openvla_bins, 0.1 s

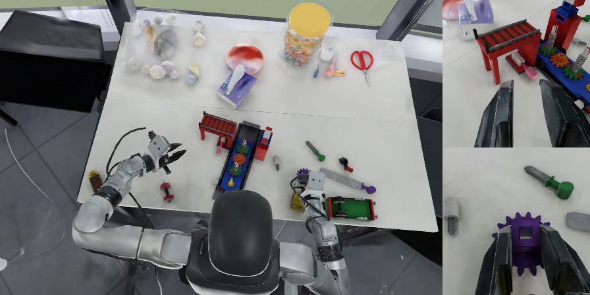R 282 93 988, 10 -59 80, 99 11 -4, 22. L -123 3 903, 73 -36 58, 61 73 -31, 21. Camera 993, 2 -39 -92

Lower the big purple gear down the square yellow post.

128 128 128 128 128 128 24 128 128 128 128 128 128 67
